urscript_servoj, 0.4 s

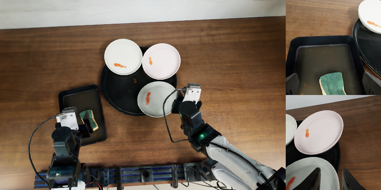R joints 31 59 17 13 30 23, 301 -156 142, 91 -1 -42, -8 -99 -13, 25. L joints 0 14 12 -27 -2 -5, 225 254 142, 87 5 -48, 10 -99 6, 75. Camera -4 13 929, 36 -2 -93, -5 -100 0
servoj([0.5473, 1.0250, 0.2936, 0.2273, 0.5184, 0.4083]) # right
rq_move(186) # right
servoj([0.0022, 0.2388, 0.2138, -0.4654, -0.0413, -0.0873]) # left
rq_move(51) # left

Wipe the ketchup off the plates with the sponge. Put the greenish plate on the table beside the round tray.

servoj([0.6026, 1.3072, 0.5763, 0.0685, 0.5326, 0.7840]) # right
rq_move(189) # right
servoj([-0.0286, 0.3963, 0.3660, -0.6088, -0.0879, -0.1288]) # left
rq_move(54) # left
